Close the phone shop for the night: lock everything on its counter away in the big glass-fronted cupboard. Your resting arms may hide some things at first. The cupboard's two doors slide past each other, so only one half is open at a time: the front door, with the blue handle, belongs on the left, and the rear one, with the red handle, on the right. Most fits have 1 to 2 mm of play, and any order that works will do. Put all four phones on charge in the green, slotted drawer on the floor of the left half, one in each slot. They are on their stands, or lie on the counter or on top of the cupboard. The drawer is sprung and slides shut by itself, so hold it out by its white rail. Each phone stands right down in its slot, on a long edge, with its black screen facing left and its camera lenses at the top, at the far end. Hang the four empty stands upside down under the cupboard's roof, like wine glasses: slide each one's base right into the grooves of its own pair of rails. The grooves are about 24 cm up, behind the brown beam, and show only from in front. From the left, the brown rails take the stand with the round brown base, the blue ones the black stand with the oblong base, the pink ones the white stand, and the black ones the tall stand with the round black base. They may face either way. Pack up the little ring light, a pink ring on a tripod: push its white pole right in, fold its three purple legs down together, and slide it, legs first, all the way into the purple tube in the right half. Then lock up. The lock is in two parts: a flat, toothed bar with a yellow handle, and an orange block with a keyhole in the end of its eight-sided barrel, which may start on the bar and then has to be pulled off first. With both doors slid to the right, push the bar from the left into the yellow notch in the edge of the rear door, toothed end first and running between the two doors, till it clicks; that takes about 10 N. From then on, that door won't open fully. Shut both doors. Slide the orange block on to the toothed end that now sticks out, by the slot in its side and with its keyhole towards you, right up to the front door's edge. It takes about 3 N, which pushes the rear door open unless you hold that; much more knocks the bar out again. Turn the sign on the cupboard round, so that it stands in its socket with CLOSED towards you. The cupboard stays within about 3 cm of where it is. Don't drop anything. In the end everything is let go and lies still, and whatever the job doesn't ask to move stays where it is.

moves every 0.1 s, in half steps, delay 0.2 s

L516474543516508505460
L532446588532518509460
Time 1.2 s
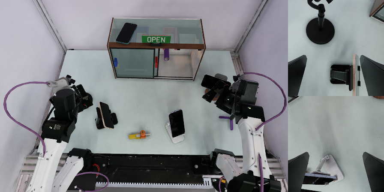C559 R572691361479566572584550478087 L419682356476548585591482536086

L550446627538524513461
L564454645539528517487
L576464644540530519492
L582464636541530518500
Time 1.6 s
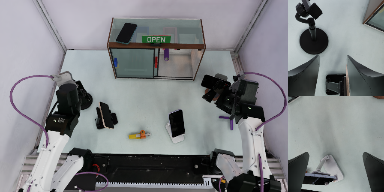C559 R572691361479566572584550478087 L423680367480542589594483529040

L584464622543528518500
L588464615545528515500
L588474600542526514500
L586484588540524513500
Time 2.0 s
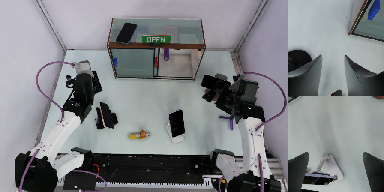C559 R572691361479566572584550478087 L435684386490533594598490514036

L582480573537524510500
L579474565534524508500
L555472562528518504500
L537474564524512503500
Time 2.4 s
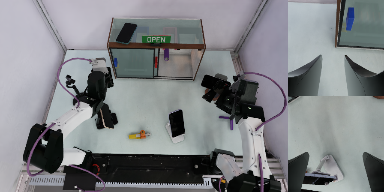C559 R572691361479566572584550478087 L447690399499525597600496502036

L517480562517504501500
L509482562513500500500
L507468548515500500500
L503458535514500498500
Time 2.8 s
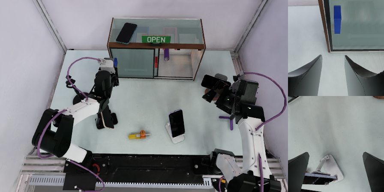C559 R572691361479566572584550478087 L453696405503524597600500497036

L501450525516500497500
L503446522518502497500
L502448520516502497500
L502450518516502497500
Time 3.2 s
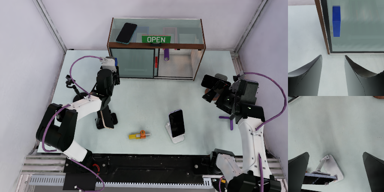C559 R572691361479566572584550478087 L453698408503525597600500497036

L501454516514500498500
L501468510510500499500
L501482504
L500494500
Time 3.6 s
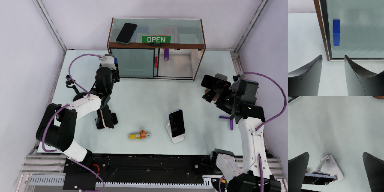C559 R572691361479566572584550478087 L453693410503520598600499497036

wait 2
L501500510
L503500522
L504504532
L505516536494500502500
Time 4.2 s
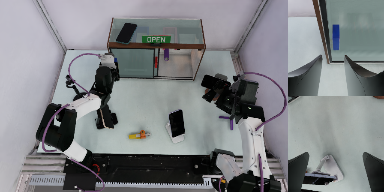C559 R572691361479566572584550478087 L453691411503517598600499497036

L504526534492500502500
L505528528490502503500
L503528522490502503500
L502530514490502503500
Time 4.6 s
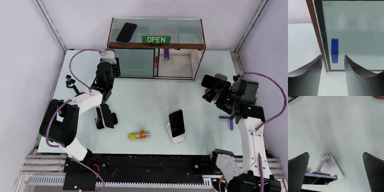C559 R572691361479566572584550478087 L454689417503515599600498497036

L502534512489502504500
L502536512489500504500
L503536516489500504500
L503536516489500504500
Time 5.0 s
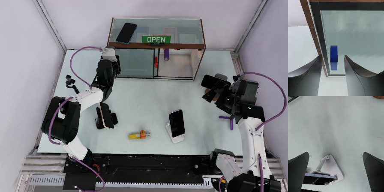C559 R572691361479566572584550478087 L454688420504515599600498497036

L500536508489500504500
L499536503489500504500
L497534499489500504464
L497534499489500504464
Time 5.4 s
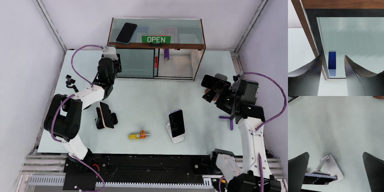C559 R572691361479566572584550478087 L455689422504515599600498497036

L497534499489500504478
L499534498488500502488
L499534498488500502488
L497534499488500502488
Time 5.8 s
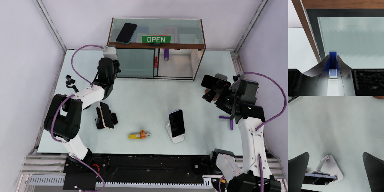C559 R572691361479566572584550478087 L455689422503515599600499497012

L497534499488500502490
L499534498488500502490
L499534498488500502490
L497534499488500502490
L497534499488500502490
L499534498488500502490
L499534498488500502490
L499534498488500502490
L524534497488502502490
L547534496490502501490
L584534495490500501490
L616532495490500501490
L634532494490500501490
L634532494490498501490
L628532493492498500490
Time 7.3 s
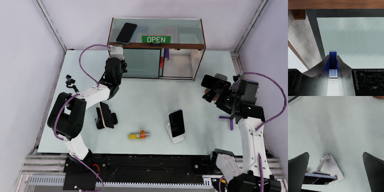C559 R572691361479566572584550478087 L466689422504516599600499497012

L624532495492498500490
L622532495492498500490
L622532495492498502490
L603532495492498502490
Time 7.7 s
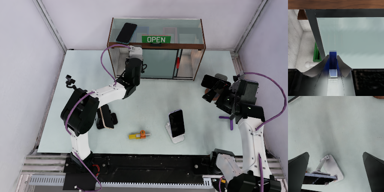C559 R572691361479566572584550478087 L487689421504516599600499496012

L585532496492500502490
L555534495492500502490
L540534494492500502490
L532534494492500502490
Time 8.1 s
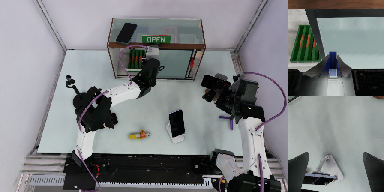C559 R572691361479566572584550478087 L504688420504516599600499496012

L530534495492500502490
L530532497492500502490
L530534495492500502490
L526534496492502502490
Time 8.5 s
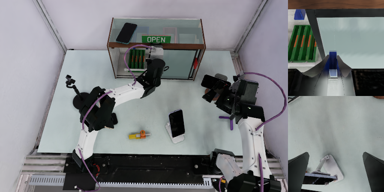C559 R572691361479566572584550478087 L508688420503516599600499497012

L520532498494502502490
L518534498494502500490
L518532498494504500490
L518532498494504500490
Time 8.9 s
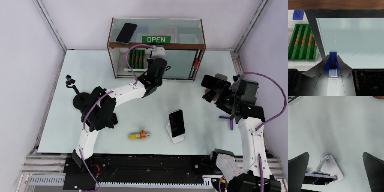C559 R572691361479566572584550478087 L508689420502517599600500498012

L520532498496504499490
L520532498496504499490
L518532498496504499490
R484482509509474489460 L518532498496504499524
R470462518521446479460 L518532498496504499524
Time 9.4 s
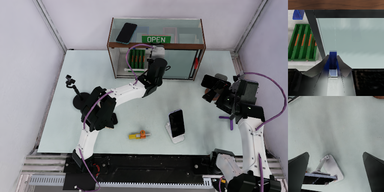C559 R572691361479566572584550478087 L508689420501517599600500499012

R459446530530426468466 L518532498496504499522
R452426540539414465492 L514526498
R449418545547412462495 L497504482501498496500
R449420545551412461500 L477484467506494492500
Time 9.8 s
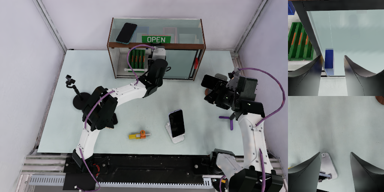C559 R569690363471565570590543496043 L509692421503519598600501497035

R447424544553412462500 L467492435498494501500
R445424545555412462500 L456502405490492509500
R443422547558414465500 L462454399490502509540
R441420546563414466500 L469418403490512507540
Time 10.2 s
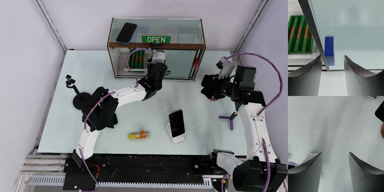C559 R563681370455558568589524539041 L508696417503521598600502496035

R437420545563416468500 L445382446491514505539
R434420544566416471500 L424366484491514505513
R429418541569418472500 L406376515489516505508
R428420537572420475500 L393380540488516508500
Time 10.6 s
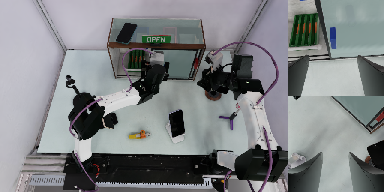C559 R556673378440551561570497572041 L506683405510523597599501490081

R425420534574422477500 L393404546486520509500
R424418532576422480500 L404426541483524512500
R422414531579424484500 L414440533482528510500
R418414526579426486500 L419444530484532509500
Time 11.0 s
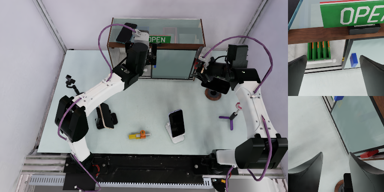C559 R548665385426543551539466585041 L491663414514524596599499486085

R425428521570436489500 L418442538489528505500
R436442522558448492500 L416448547493524504500
R457458511541464496500 L432476563495518506500
R473470502525476499500 L448502575498514507500
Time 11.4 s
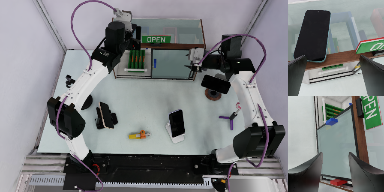C559 R538656391415536540509437577041 L476648423523525594597497477085

R482470495517484501500 L482530569498510507500
R482470491511488503500 L507540561499506504500
R484474490508490504500 L516556545494504506500
R484478490506490505500 L513558540494502506500
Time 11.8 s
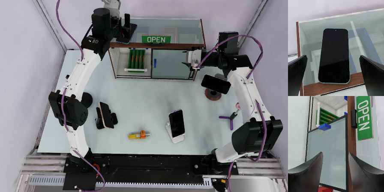C559 R536655393413534536501428570041 L468646435526524594597497474085

R487480492504492505500 L506534525497502505500
R492486494501494504500 L502512512
R494496495 L499492503
L497480499507502502500
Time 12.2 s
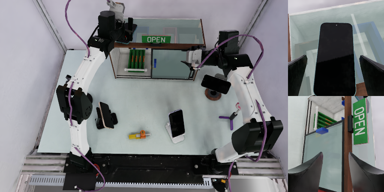C559 R534652392412532534500426568041 L469657441526530592597497474085

R500506500 L497482499505502503500
R503506501 L497484499505502503500
R503506501 L497484499505500503500
R503504501 L497486499
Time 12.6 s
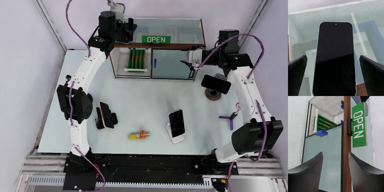C559 R533651392411531533499426567041 L470657442526530592596497474085

L497490499
L497490499
L497490499
L497492499
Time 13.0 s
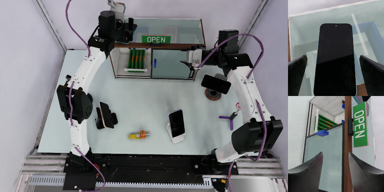C559 R533652392411531533499427568041 L470656442526529592596499473085

L497492499
L497492499
L499494498
L499494498
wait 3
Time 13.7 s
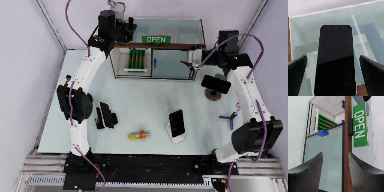C559 R533652392411531533499427568041 L470656442526529592596499473085

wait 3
L503506503
L507514508500502500500
L511522515
L513530521
L514538523500504500500
L514548525
L514558525
L514570525492502502500
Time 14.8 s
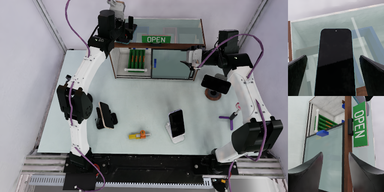C559 R533652392411531533499427568041 L470654443527525593596499473085

L514582525489502504500
L514592525487502504500
L514594523485502505500
L512588519487502504500
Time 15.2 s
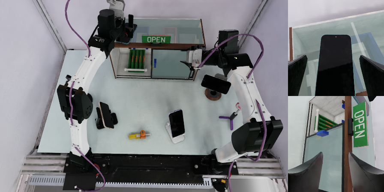C559 R533652392411531533499427568041 L470652444527522594596499473085

L512582517487502504500
L509578516487502504500
L511574513487502504500
L511576513487502504500
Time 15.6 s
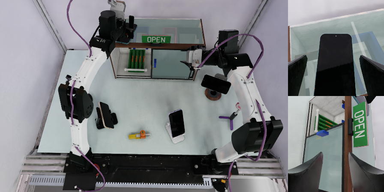C559 R533652392411531533499427568041 L471654445527522594596499473085

L511576513487502504500
L510572512487502504500
L506554506489502504500
L504520501
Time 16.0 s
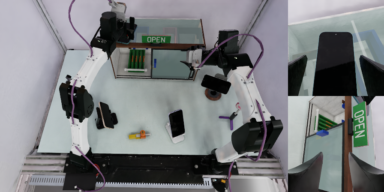C559 R534652392411531533499427568041 L471659446527525593596499473085

L503502495
L503502495
L503502495
L503502495
L503502495
L503502495
L503502495
L501502496
L501502496
L503502495
L501502496
L501502496
L501502497
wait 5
L501502497498500501460
L499502498498500501460
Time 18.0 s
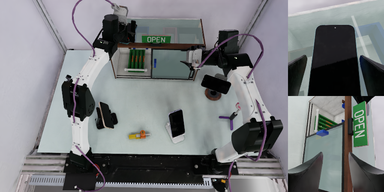C559 R534652392411531533499427568041 L472663447527527592596499472085

L497502499500500500460
L497502499500498500460
L497502499500498500460
L497502499500498500460
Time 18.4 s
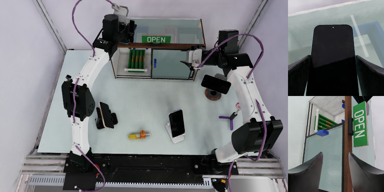C559 R534652392411531533499427568041 L472663447528528592596499471071

hold
hold
hold
hold
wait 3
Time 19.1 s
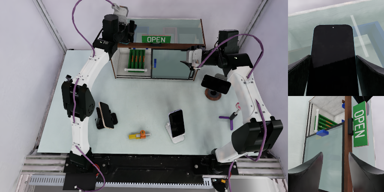C559 R534652392411531533499427568041 L472663447528528592596499471071

hold
R475486500520480502500 L496494495496498501490
R452472500537462505500 L494486487
R437474505544452507500 L494468481494500502490
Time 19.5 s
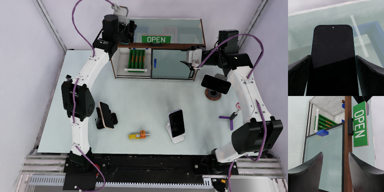C559 R534652392411531533499426568041 L472663447528528592596499471071

R426476511545446511500 L492452475
R432476517543454512500 L487450466490500501490
R439472519542460514500 L482448464491498499490
R445478517533474511500 L478452438486502494490
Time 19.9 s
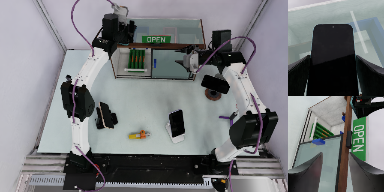C559 R527654394406528521489419557041 L472663444528533590596499471071

R445482517523486507500 L474458410479508492490
R440484504514488506500 L477448381477516486490
R441490491506488505500 L483440367479524479490
R458502494499494503500 L501428361484534469490
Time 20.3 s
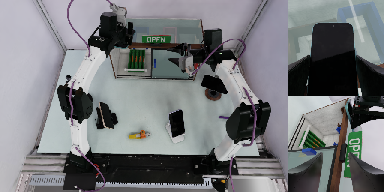C559 R519654396404523513485412545041 L470663435529544585595494470071

R477508501 L511420367488538462490
R492510507 L533404372498548454490
R496506508 L555392376505556450490
R495504506 L580396395515568449490
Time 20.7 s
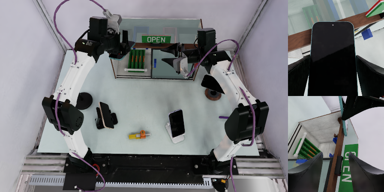C559 R513653395403522509484411542041 L470660412545554571589479460071

R495504506 L595398416523576447490
R497504503 L600422445528578449490
R496504501 L604440470531578452490
L588458493529564459490
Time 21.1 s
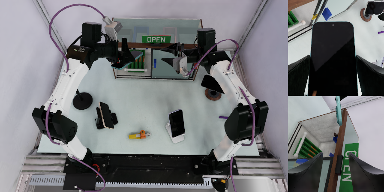C559 R513654395403521510485411543041 L479656394572548551569458441071

L578472509523552468490
L552476517524536476490
L529468520524522482490
L516454518529514485490
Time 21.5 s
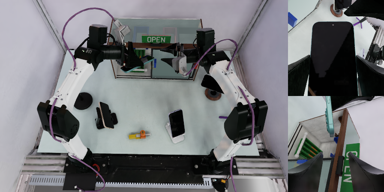C559 R513654396403521510485411544041 L491658390589536529545448427071

L512444519531512484490
L510446520529510487490
L510448520529508487490
L508454520528506489490
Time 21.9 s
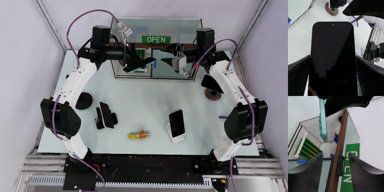C559 R513654396403521510485411544041 L492659390591534525541446426071

L507458521524504490490
L503466518521502493490
L501474516515500495490
L499484511510500499490
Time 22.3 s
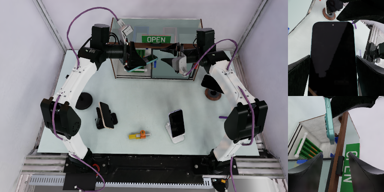C559 R513654396403521510485411544041 L494656390593529524536450421071

L498496507
L499502504
L498508501
L498508501
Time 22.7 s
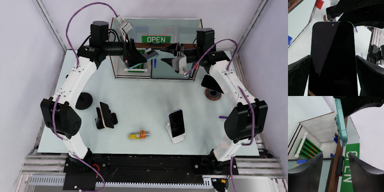C559 R513654396403521510485411544041 L494652392594525525534455418071

L497506499
L499506498
L499504498
L499504498
L497504499
L498504501
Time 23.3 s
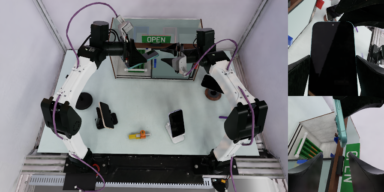C559 R513654395403522510485412544041 L494652392594526524534455418071

hold
hold
hold
hold
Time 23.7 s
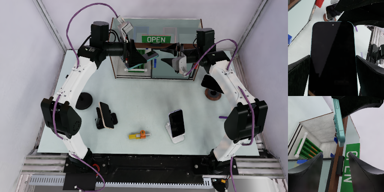C559 R513654395403522510485412544041 L494653391593526524534454418071

R494492502508494493500
R487484504517488486500
R478482505518486484500
R471486503516486484500
R472504496508490487500
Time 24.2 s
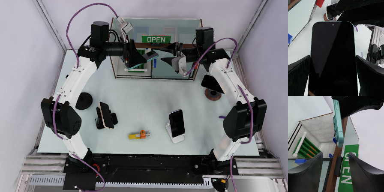C559 R512653396403524508481410539041 L494653392593527525535454418071

R472512496501494491500
R481508500
R484502503
R485500505
